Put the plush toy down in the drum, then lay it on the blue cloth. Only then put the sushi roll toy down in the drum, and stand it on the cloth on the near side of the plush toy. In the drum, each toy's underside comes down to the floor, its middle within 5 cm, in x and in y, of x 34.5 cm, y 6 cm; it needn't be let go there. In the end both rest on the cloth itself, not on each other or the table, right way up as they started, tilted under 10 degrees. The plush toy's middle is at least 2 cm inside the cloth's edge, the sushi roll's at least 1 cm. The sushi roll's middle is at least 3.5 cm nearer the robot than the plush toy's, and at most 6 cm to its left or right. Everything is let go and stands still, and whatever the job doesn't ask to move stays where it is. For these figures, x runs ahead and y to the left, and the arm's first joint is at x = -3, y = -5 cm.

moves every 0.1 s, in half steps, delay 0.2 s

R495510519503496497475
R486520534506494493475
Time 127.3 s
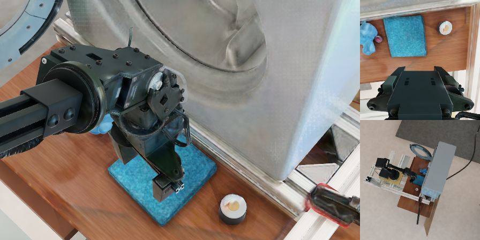C559 R495624311500600498435502576048

R476532568514488486486
R471538596522484480500
R466546601520482481500
R464550597517482482500
R471544566511486489500
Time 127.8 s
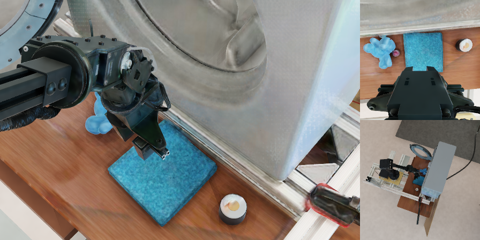C559 R491631329514598513430500572023

R479536543506490493500
R490518517
R494508507
hold
hold
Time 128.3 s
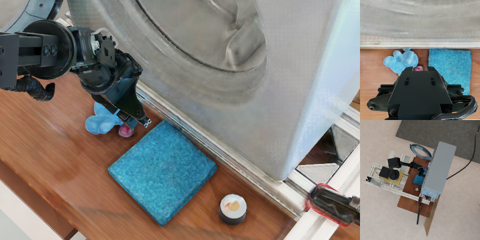C559 R487638339519596519426501567023

hold
R496502521
R492508538501500502500
R490526534
R493540520
R494544502
R496540491496498500500
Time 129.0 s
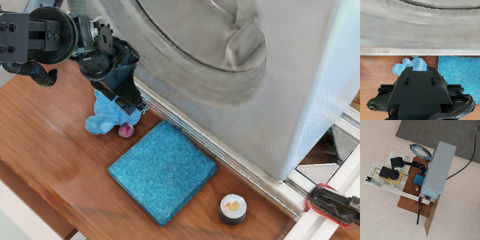C559 R486642346519596520426500567023

R498522490496498500477
R499510492496498502477
R500504494498500501486
R500502496498502501488
R498504494498500501489
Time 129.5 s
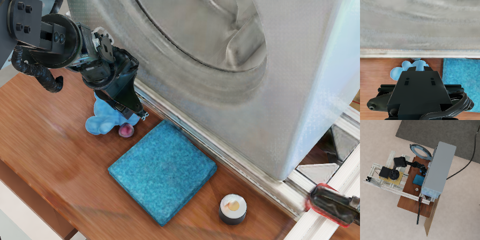C559 R486646347519596521425500567012

R498504494498500501489
R500504496
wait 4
R497474499
R495450498502500499490
R503418497506502498490
R512394502512502497490
R538388502514500492490
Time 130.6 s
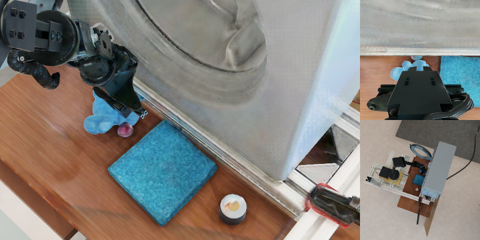C559 R485642346519596519426501567011

R561390501515500489490
R583418518512506493490
R589444533507508495490
R589470548504506498490
R586490556
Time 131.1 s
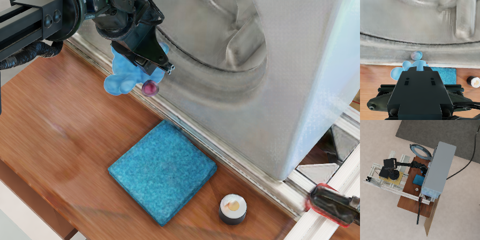C559 R496620347524593527424501565011

R566508544
R544518529
R523524508
R507526497498502501490
R504520494
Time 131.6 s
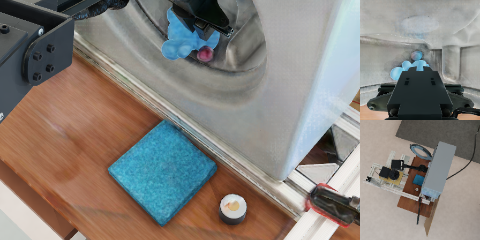C559 R511620358525593527425501566011

R504510498
R504508498
R503508497
R503508497
R503508497
R503506497
R501506497
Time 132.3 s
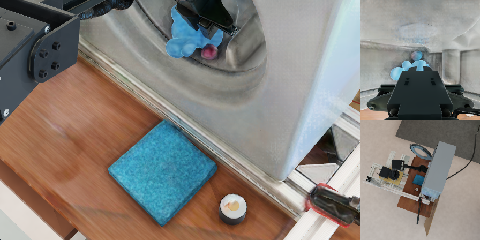C559 R512620359526592529425500566011

R501504497
R499504498
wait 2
R493480494
R485458491502500499490
R469466461502504499490
R453480433500508500490
R446502412502526504490
R445526404499540507490
R461566410492554508490
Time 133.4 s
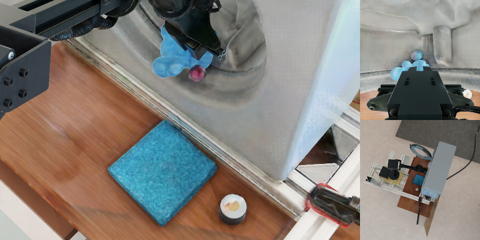C559 R507620348525594524432500573011

R478594425490564506490
R487584458493536503490
R491564484496510502490
R495532504
R497518508
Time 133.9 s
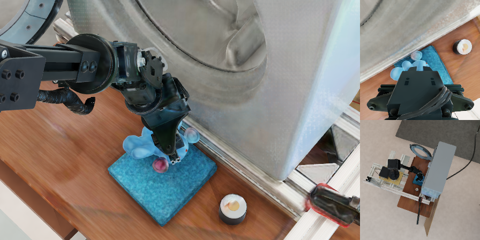C559 R501641329526596506470502595011

R499502507503496497514
R499496507504496498512
R497496508504496498509
R497494510
R497494508
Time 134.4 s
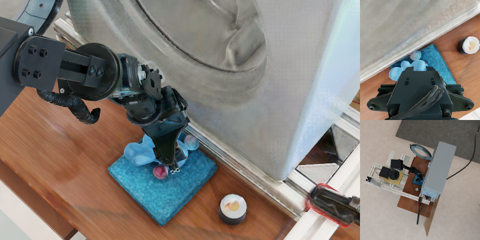C559 R501644329526596506470502595021

R497492508
R499494507
R498496505
R498496505
R499496503
hold
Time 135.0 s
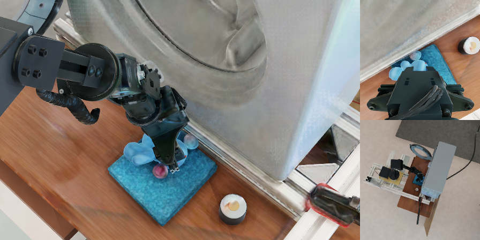C559 R501644330526596507469501595021

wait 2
R505474507504502498500
R508448510506502498500
R515448489502496499526
R519462466501492502526
R537480442499482503514
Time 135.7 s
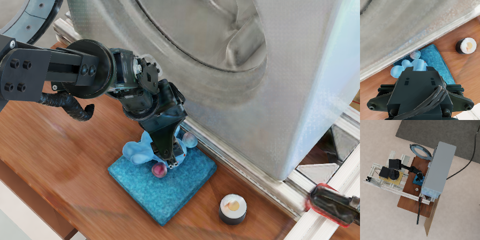C559 R500638330526596509463501593032

R552490420499474503500
R559504413501478502500
R560510415504482498500
R543522430501494502500
R526528448498504505500
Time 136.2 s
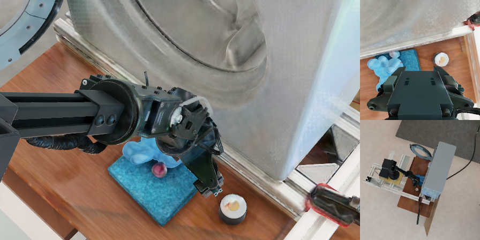C559 R511637315522596516438501578046

R513518473
R505510485497506503500
R502502495
R502500495
R502500495
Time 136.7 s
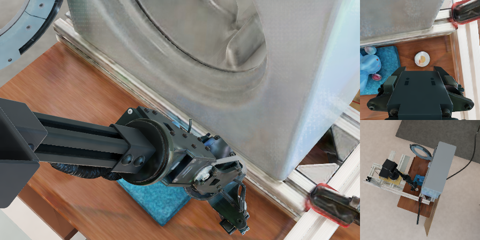C559 R514640309521597515438501578046

R503500497
hold
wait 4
R513510510503500501500
R529518523
R531532524
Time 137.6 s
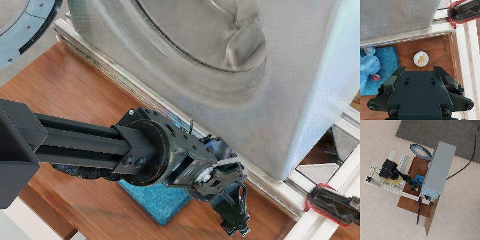C559 R514641308520597515439501579046

R530538525
R517534515
R510526509
R507510506501500497460
R505502507501500497460
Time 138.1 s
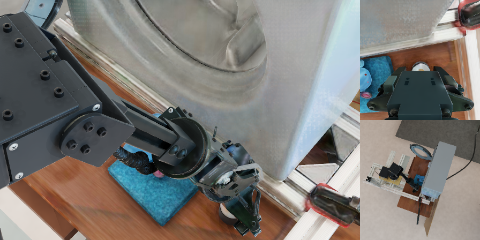C559 R519648311518597514439500579046

R505498507501498497467
R504498505501498497470
R504496505501498497470
R505496507501498497471
R502498506
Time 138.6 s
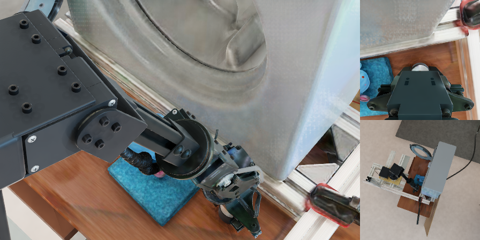C559 R519649312519597514440500580030

R502500504
hold
hold
hold
R504474500502500499490
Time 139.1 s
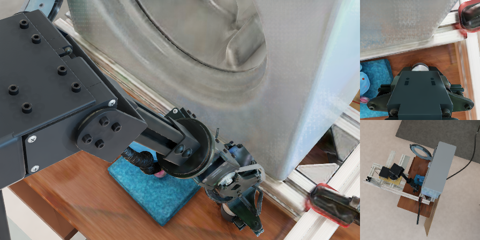C559 R520649312520597515440500580030

R506446500503500497490
R495428513503496497490
R485422526503488497490
R460426551503478497490
R441430576505470496490
R430430592505464496490
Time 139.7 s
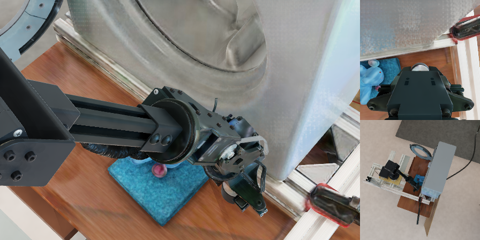C559 R518637315520597516437500577030

R429430596502462495490
R449448603500462496490
R470470610499466498490
R497490609498474501490
R513504605498478501490
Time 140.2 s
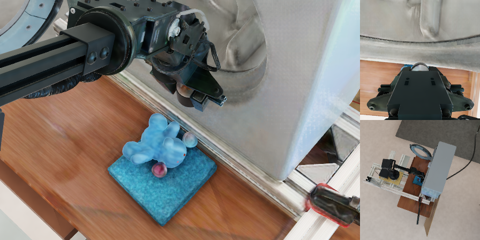C559 R506620341519595527417501556030

R516514576498486501490
R508522551498490501490
R498530520497494503490
R492532501495498504490
R492520497
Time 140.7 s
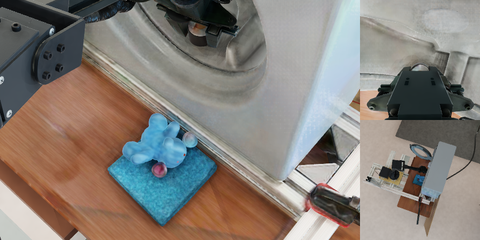C559 R510623357518595527411503546030

R494508500
R492506501
R493506499
R494508500
R494504502
R496504500
R496504500
R496504500
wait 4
R499480492
R498458486502500499490
R484464455502498499490
R472478427502496499490
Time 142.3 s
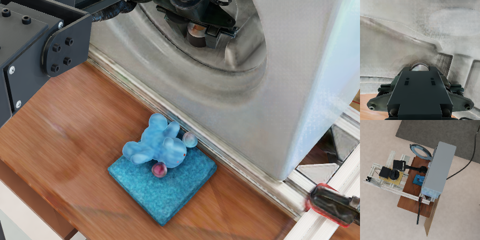C559 R509624358517595527411503545030

R466492397502488499490
R467504377502480499490
R476520367500472500490
R493530367498470501490
R501558392496478502490
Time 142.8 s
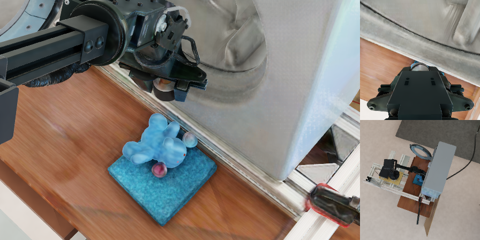C559 R499625336509596526404501529030

R503580417497486503490
R502574452497496503490
R501564471495504504490
R504540490
R503528492
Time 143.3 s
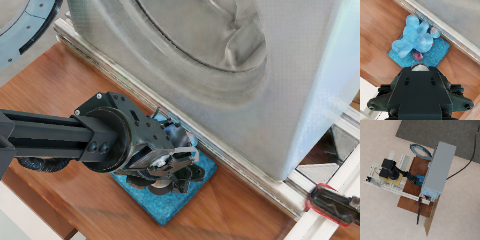C559 R497643316502597526401499511030

R505510496499502498514
R507502495499502498514
R507496497501502497511
R506496498
R506494498
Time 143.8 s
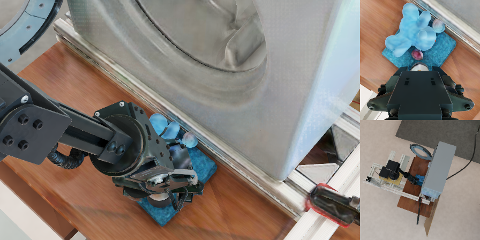C559 R497647316501597524401499511041

R506494498
R506496500
hold
hold
hold
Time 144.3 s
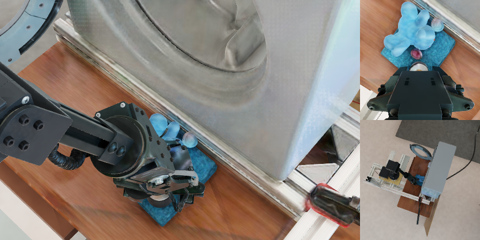C559 R498647315502597524401499512042

hold
hold
hold
R503472503503498497500
R508444503507498495500
R501426482506498498500
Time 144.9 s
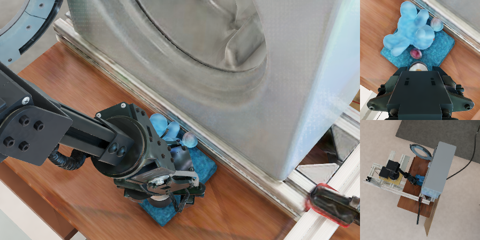C559 R498646315502597524401499512042

R492424456
R494440455
R495458461
R497480477
R499494492
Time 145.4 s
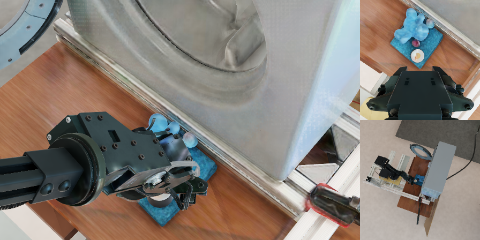C559 R498631308504596526401501512042

R497502497
R496502500
R496500500
R497500497
R495502498
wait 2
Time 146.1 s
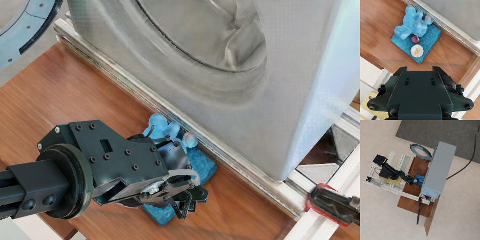C559 R498629306504596526401501513042

hold
hold
hold
hold
hold
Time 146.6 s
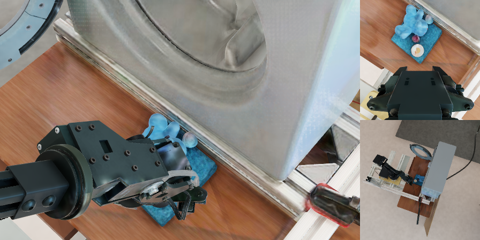C559 R497629306504596526401501513042

hold
hold
hold
hold
hold
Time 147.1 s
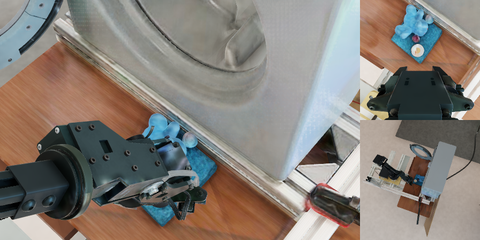C559 R497629306504597526401500513042

hold
hold
hold
hold
hold
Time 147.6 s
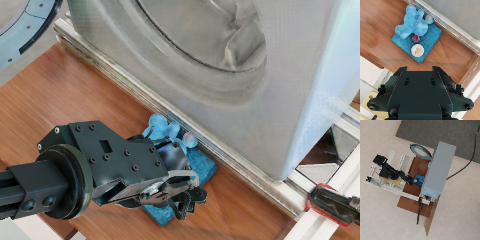C559 R497629306504597526401500513042

done
